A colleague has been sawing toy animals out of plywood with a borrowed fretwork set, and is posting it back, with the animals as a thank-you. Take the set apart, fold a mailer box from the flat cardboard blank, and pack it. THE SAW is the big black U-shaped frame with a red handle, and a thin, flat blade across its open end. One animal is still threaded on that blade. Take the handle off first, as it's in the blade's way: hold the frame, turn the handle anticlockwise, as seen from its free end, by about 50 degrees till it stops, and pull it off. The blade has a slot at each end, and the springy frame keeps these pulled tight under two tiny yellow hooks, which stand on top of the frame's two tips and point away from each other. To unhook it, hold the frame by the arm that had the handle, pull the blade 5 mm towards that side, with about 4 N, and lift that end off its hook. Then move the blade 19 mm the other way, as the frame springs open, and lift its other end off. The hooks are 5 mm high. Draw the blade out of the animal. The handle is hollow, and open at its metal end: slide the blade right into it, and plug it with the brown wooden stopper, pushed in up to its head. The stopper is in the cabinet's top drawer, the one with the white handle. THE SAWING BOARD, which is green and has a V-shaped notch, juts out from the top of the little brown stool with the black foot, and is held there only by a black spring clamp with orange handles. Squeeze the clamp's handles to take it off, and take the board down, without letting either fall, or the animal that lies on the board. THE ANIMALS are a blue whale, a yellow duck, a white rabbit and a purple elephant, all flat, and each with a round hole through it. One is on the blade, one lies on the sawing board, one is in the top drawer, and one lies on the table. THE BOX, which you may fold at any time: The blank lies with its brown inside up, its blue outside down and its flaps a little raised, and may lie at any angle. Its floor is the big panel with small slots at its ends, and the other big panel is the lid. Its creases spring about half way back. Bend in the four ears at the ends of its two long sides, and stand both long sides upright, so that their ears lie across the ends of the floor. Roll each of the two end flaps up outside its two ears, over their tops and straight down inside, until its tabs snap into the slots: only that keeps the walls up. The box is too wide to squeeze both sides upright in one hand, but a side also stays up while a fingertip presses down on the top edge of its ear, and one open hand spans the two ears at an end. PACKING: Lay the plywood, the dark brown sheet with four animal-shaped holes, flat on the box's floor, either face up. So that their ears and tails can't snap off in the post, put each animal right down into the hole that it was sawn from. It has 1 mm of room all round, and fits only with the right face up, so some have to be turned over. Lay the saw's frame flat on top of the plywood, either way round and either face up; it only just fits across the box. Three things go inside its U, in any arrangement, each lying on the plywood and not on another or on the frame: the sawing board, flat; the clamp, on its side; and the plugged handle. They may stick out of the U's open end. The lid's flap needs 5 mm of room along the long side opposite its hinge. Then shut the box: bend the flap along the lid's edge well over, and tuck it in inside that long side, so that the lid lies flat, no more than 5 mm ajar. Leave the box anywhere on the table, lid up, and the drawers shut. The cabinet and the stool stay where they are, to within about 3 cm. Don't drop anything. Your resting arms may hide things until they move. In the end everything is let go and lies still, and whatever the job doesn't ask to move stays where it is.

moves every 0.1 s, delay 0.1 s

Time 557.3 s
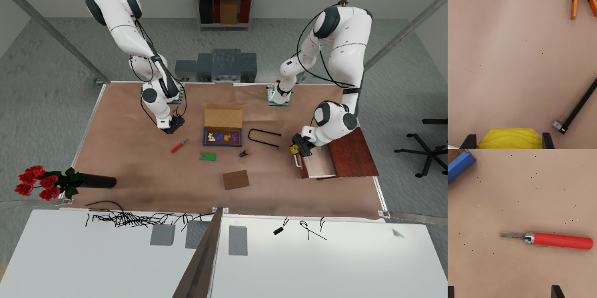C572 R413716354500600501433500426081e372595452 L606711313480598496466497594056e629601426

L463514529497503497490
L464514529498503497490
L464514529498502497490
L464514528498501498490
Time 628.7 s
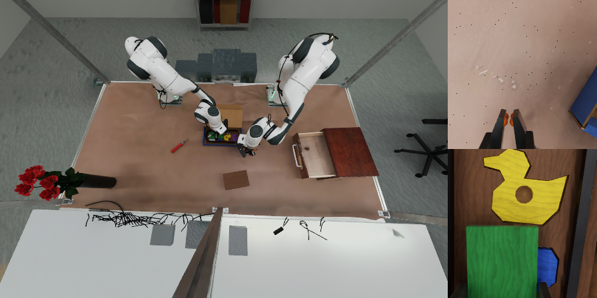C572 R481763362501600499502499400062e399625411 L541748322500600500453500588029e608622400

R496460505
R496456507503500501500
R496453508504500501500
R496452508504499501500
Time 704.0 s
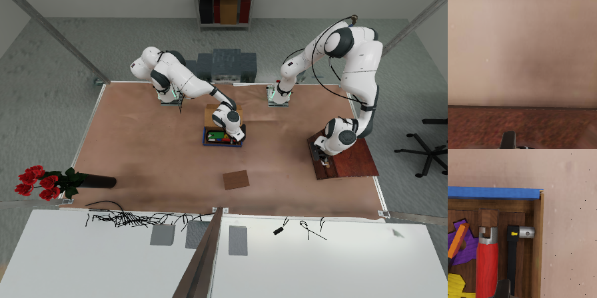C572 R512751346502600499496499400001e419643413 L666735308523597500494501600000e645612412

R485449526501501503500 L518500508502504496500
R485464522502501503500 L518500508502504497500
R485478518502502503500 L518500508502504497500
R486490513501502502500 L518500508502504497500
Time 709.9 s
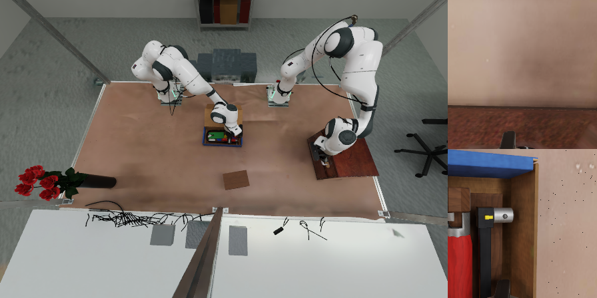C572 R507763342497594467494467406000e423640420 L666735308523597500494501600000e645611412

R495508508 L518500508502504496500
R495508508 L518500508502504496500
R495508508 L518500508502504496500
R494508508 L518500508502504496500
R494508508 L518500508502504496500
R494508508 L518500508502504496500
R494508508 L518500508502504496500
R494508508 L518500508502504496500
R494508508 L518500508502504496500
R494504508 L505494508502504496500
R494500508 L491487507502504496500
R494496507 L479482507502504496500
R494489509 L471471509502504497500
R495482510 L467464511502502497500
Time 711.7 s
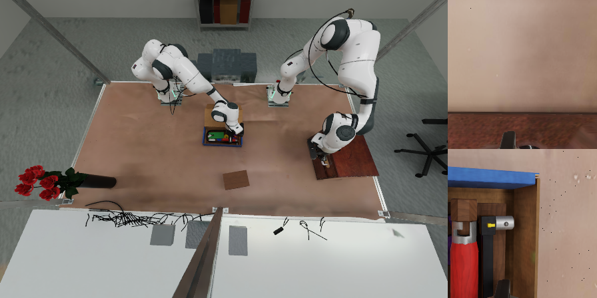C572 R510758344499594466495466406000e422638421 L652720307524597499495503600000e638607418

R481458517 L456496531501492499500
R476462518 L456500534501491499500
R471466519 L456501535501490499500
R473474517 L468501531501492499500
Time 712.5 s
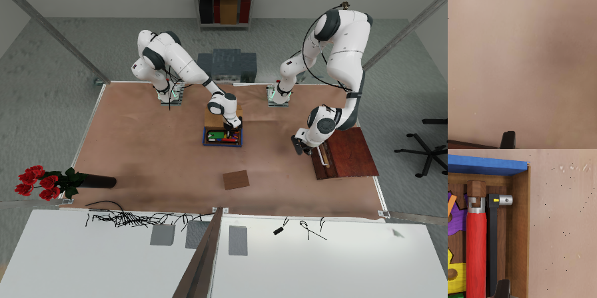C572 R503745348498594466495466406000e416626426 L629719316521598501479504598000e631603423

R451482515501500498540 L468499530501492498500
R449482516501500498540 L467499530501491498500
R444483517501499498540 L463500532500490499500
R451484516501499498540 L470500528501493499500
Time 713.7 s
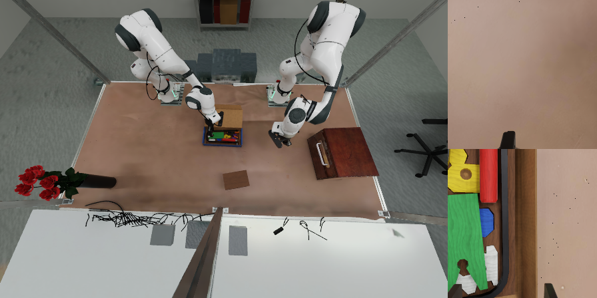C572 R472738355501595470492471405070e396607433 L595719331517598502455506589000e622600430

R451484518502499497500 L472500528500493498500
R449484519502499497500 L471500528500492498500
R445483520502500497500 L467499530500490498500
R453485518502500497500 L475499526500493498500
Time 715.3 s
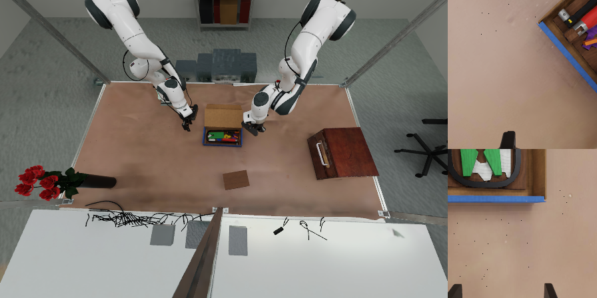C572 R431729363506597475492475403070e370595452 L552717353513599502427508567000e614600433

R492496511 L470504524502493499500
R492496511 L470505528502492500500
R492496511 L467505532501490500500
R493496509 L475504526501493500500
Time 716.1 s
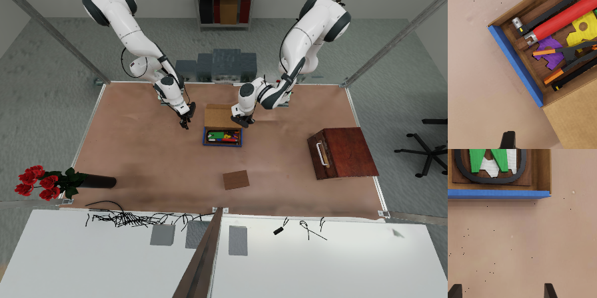C572 R429728367508596475491475403070e367595456 L535718367511599503417507555000e611600434

R503503499 L482508534499493499500
R502503498 L482508536499492500500
R501503498 L479509541499491500500
R501503497 L485508534499493500500
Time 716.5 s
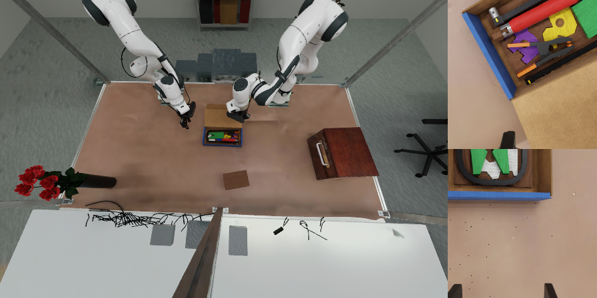C572 R429728367509596475492475403070e366595456 L526719378509599504412506547000e609600435

R501503497 L485507535498493499500
R501503497 L484506536498492499500
R501503498 L481506540498490500500
R502503498 L486506533498493500500
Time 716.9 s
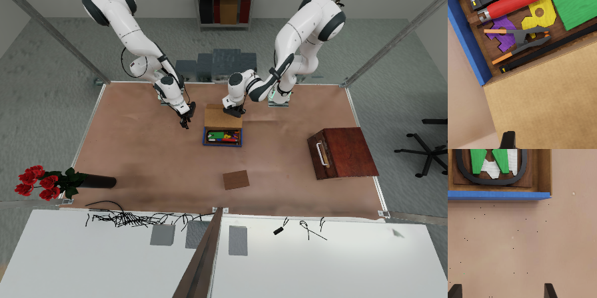C572 R429728367508596475492475403070e366595456 L519720388508600504408506539000e607600437

R502503498 L485506534498493499500
R502502497 L485507535498492499500
R502501498 L481507539498491500500
L485507533498493500500
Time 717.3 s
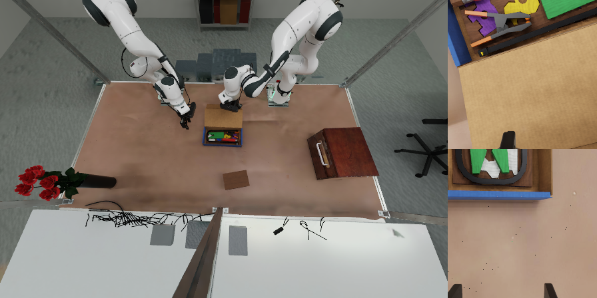C572 R429728366508596475492476403070e367595455 L513720397508600503405506531000e606600439

L483508535498493500500
L482509536499492500500
L478510539499491500500
L483510532499493499500
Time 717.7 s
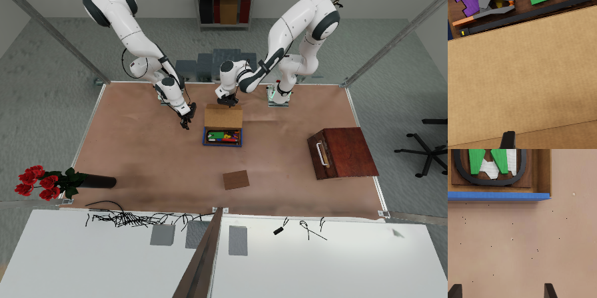C572 R430728366508596475492476403070e368595455 L508720406506600502403506524000e605600440

L481510532499493499500
L479509531498493500500
L474508533497492500500
L478507526497495500500
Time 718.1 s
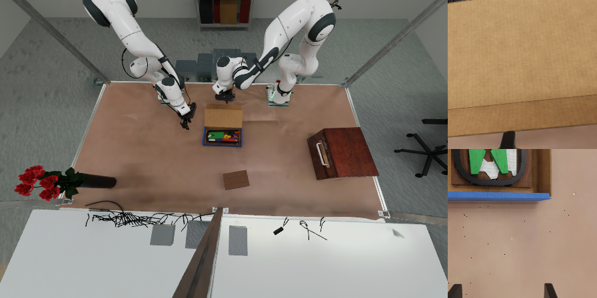C572 R430728366508596475492476403070e368595455 L502722417505600502401505515000e602601439

L478513527498495499500
L477519526498494500500
L482518519498496500500
L487530512
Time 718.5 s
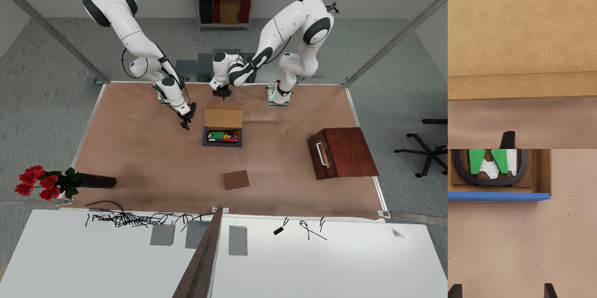C572 R430728366508596475492476403070e368595455 L496724426505600501400504507000e599603437

L492540504
L495535499
L497541498
L498545498
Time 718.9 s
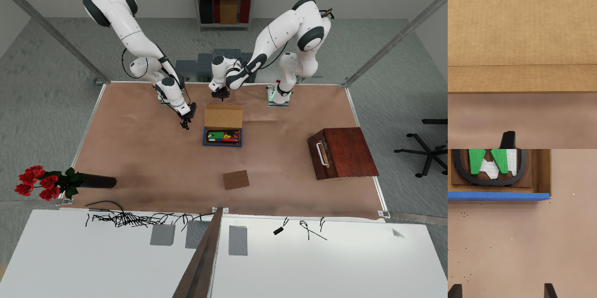C572 R430728366508596475492476403070e368595455 L493733428504600501400504506000e594606432

L498534490
L498523484
L497503473
L496486464
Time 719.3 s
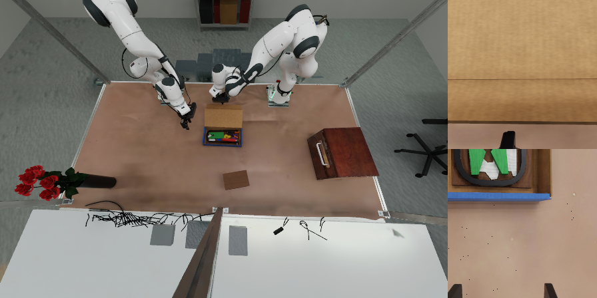C572 R430728366508596475492476403070e368595455 L494741426505600502400505505000e591610427

L496483469497502499500
L500478467498503498500
L502476466498504498500
L505480471499504498500
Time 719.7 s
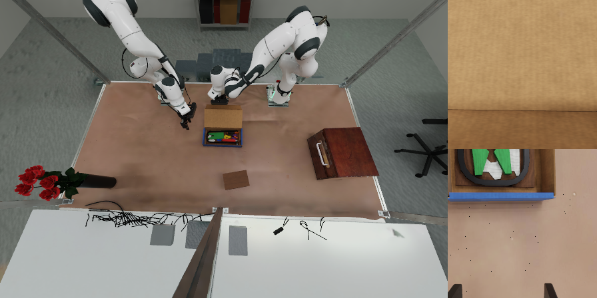C572 R430728366508597475492476403070e368595455 L490736416504600500400504503000e591610425

L506477467499504498500
L507475465500503498500
L507479474500503498500
L506476472500503498500
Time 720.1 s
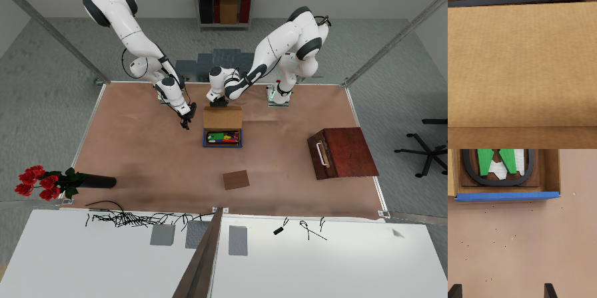C572 R430728366508597475491476403070e367595455 L490730406504600499400504503000e593610424

L506474470500503498500
L506478477501504498500
L505480471501503500500
L505483465501503502500
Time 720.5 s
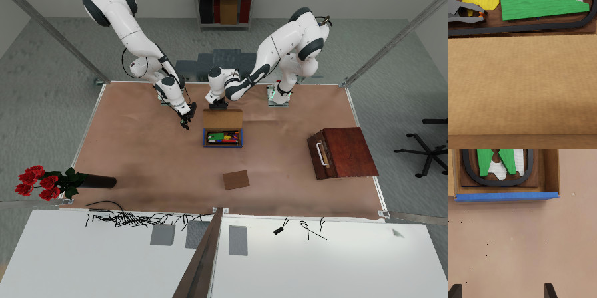C572 R430728366508596475491476403070e367595455 L489725398503600499400503503000e594610423

L506488472501503501500
L506489467501503502500
L505490464501503503500
L504493471501503502500
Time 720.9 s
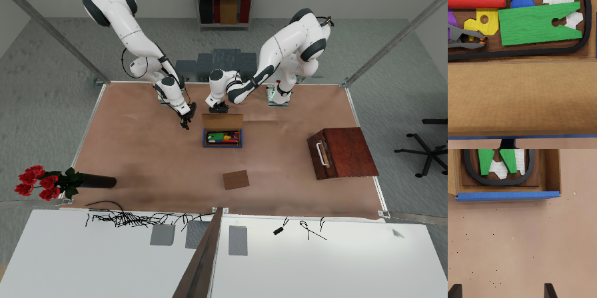C572 R430728367508597475491476403070e367595455 L489721389500600499400500503000e596610421

L502497466503503504500
L500502463504503505500
L499504471504503504500
L497508466506503505500
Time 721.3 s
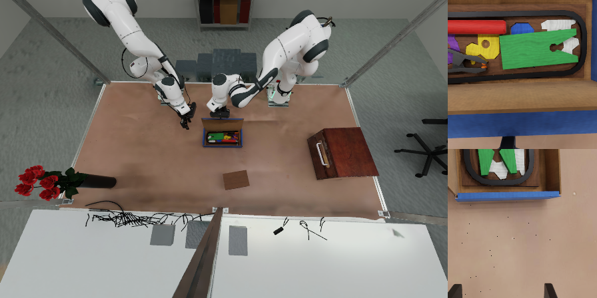C572 R430728367508597475491476403070e367595455 L490719379497600500400497503000e597611419

L495511464507503506500
L495510471506503505500
L495512466507503506500
L494514463509503506500
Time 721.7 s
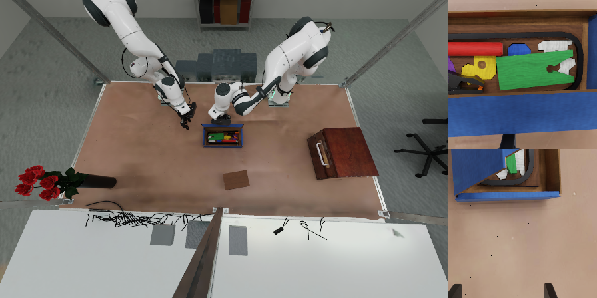C572 R430728367508597475491476403070e367595455 L490721367492600504400492503000e598615413

L494511471508503505500
L495514467509502506500
L495517465511502506500
L497514473509503505500
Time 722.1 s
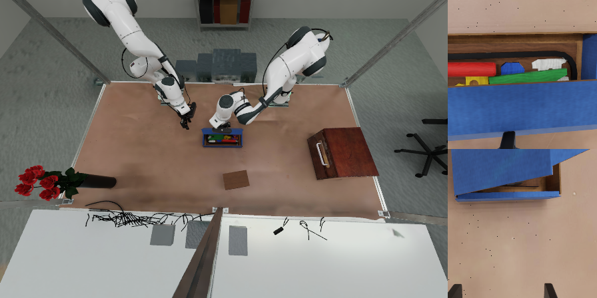C572 R430728367508597475491476403070e367595455 L489724357486598510401486502000e598621406

L497518470510502505500e496532472
L496522469511502506500
L497519476509502505500
R514501503498500499500 L496519478509503504500
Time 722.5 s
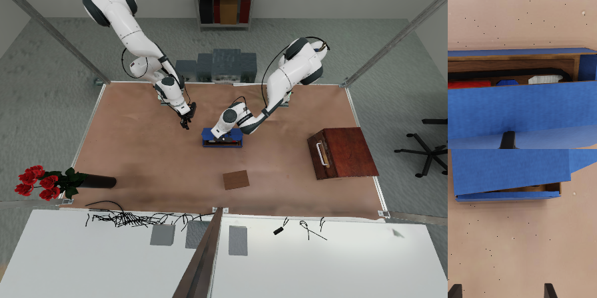C572 R430728367508597475491476403070e367595455 L489729348481597518402480499000e597628399

R528502507496500499500 L496519482509503504500
R541503511494500498500 L496519483509502505500
R534504508495500499500 L497515487507502504500
R536507507496500499500 L498516489507502504500
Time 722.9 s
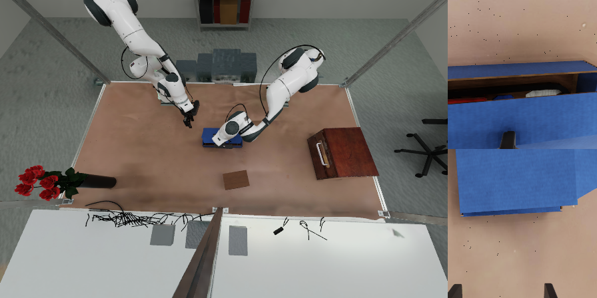C572 R438727370509595470491471405070e369595456 L488734342477594523403477497000e596635394

R538509504495501499500 L499517491508502504500
R545510503494501498500 L499518491509502504500
R539511500496501498500 L500515493507502504500
R543513500497500498500 L502513491505502504500
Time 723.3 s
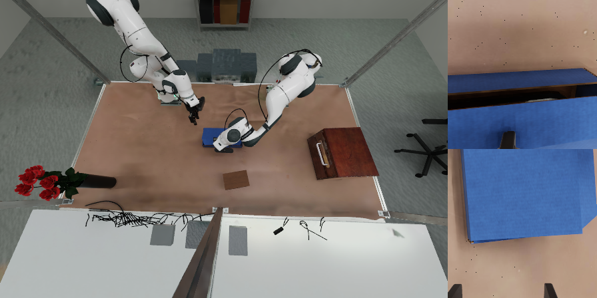C572 R447726375510593464489465407070e371595456 L487738339474592528403474495000e596641391

R546514500497500499500 L504511489503502505500
R552514502496500498500 L507508488501502505500
R543514500 L506506490501502505500
R545515502497500499500 L509501487497502506500
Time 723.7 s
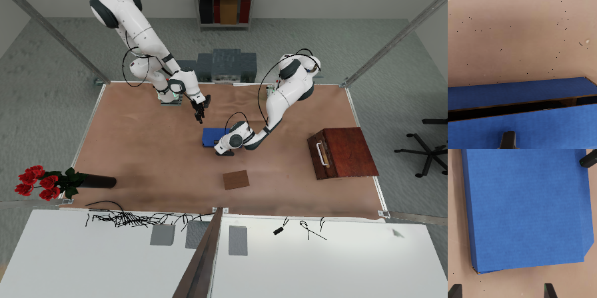C572 R457726377512591460488461409070e375596454 L488740336472592529404472495000e596644389

R547515502496501500500 L511497484493502507500
R553514505495501500500 L515494483489501507500
R545514504497501500500 L516495491491502505500
R545515504497500500500 L520494496490503503500
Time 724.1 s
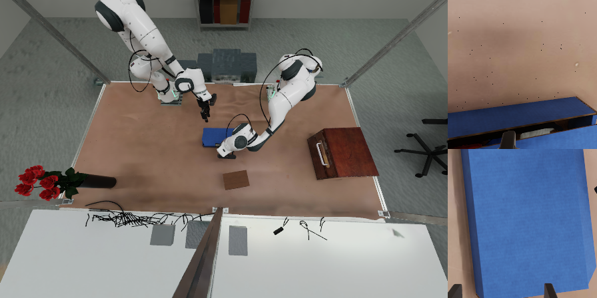C572 R468727379514588455486457411070e379597451 L489740328465591521406465495000e599643388

R542515503497500500500 L520494499490503502500
R541516502497501500500 L518495499489504501500
R539516503497501500500 L518496500489504501500e515475510
R535516502 L518498501490504500500
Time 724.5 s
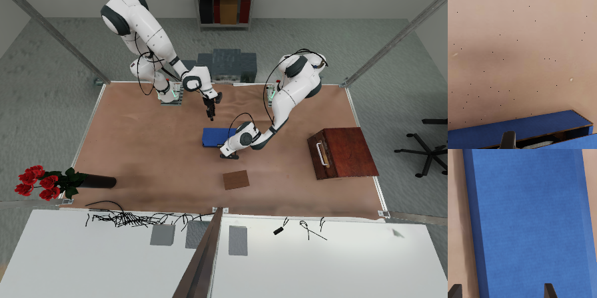C572 R478727382515586451484453413070e384599448 L491738324460591512408460498000e602638390

R526515500 L516499503493504499500
R520518498 L515502504492504498500
R516521496499500501500 L514504503491504498500
R514523497 L513505503490504498500
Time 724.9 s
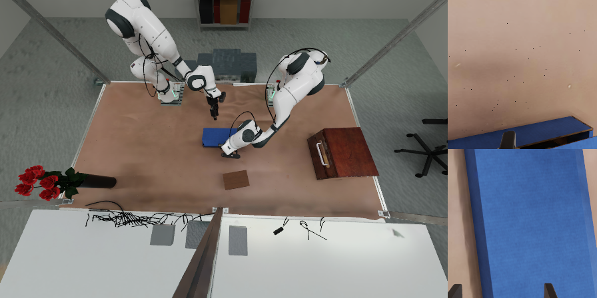C572 R482728383515585450484452414070e387600446 L492737323459591507409459500000e604636391

R514524498 L513506503490504498500
R515524498 L513506503490504497500
R515523498 L512505503490503497500
R515522497 L512504503491503497500
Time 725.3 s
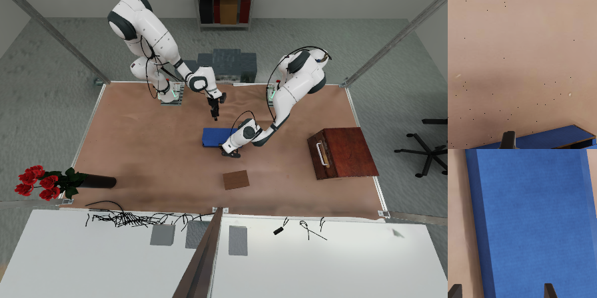C572 R483731383515585449484451414070e389601444 L492738322458591500409458504000e604634392

R513520497 L511503505493503497500
R511517497 L510502506495503496500
R510516497 L509502507496503496500
R509514497 L509501506497503496500
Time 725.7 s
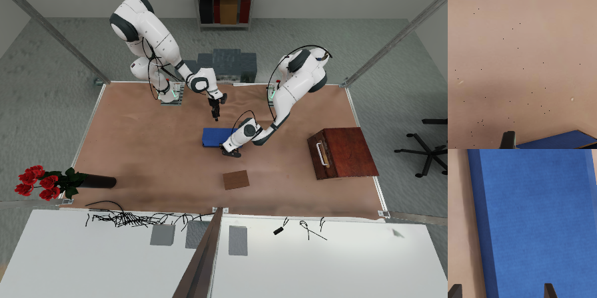C572 R485732383515585449484452414070e391602443 L493739321458591496409458506000e604633393

R509514497 L508501506497503497500
R509514497 L507501506498502497500
R508514497 L506500504
R506512497 L504500502
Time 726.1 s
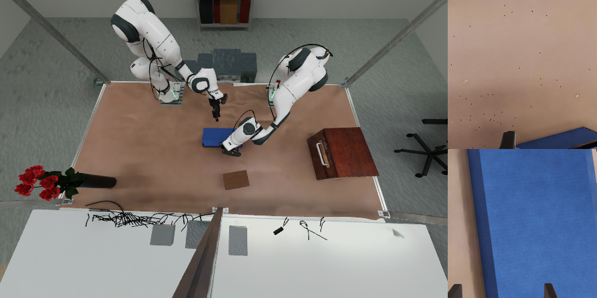C572 R486733383515585449484451414070e392602442 L494739323460592495409461509000e604632393

R504508498 L502500500
R501503498
hold
R498496501
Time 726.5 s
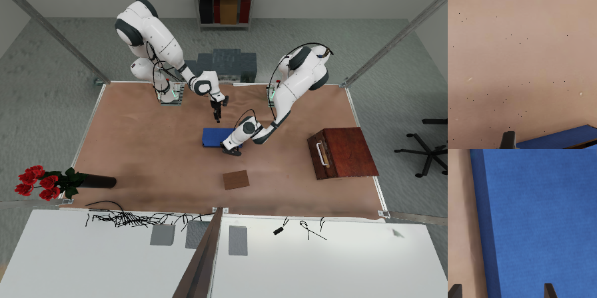C572 R487737382514585450485452414070e395604440 L495739323461592494408462510000e604631394

R498495501
R497495502
R497495501
R497495501
R497495501
R497496501
R497497502
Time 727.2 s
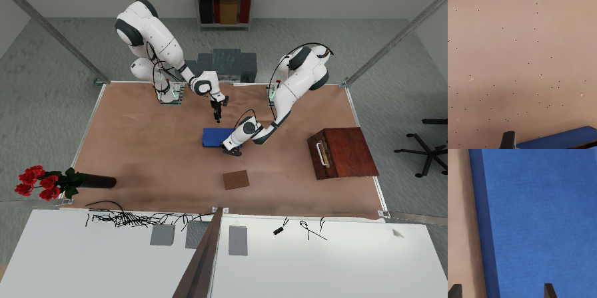C572 R488737382514585449484451414070e395604440 L496739323461592494408462509000e605631394

R496498502
R496500502
R497500502
R498501501
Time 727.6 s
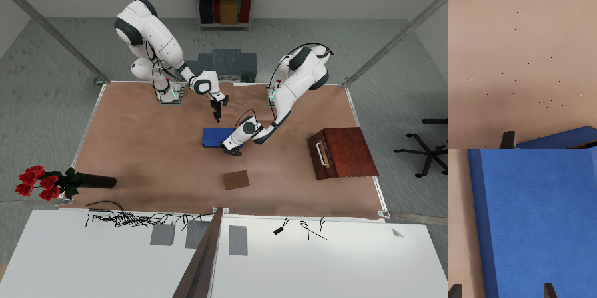C572 R487736382514585449484451414070e394604440 L496739323461592494408462509000e605631394

hold
hold
hold
hold
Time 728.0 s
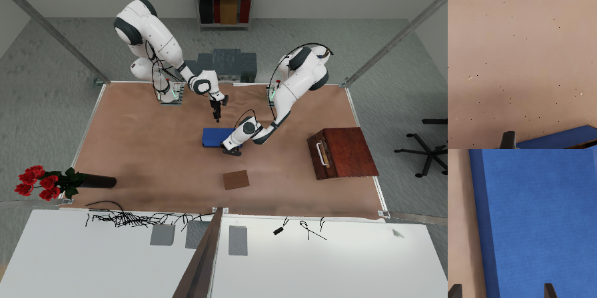C572 R487736382514585449485451414070e394604441 L495740323461592495408462509000e605631394

hold
R502510492499499500500 L501509500496498501500
R504521484 L503518502493497501500
R505531476500498500500 L504527507493496500500
R508541472 L507534511495497499500
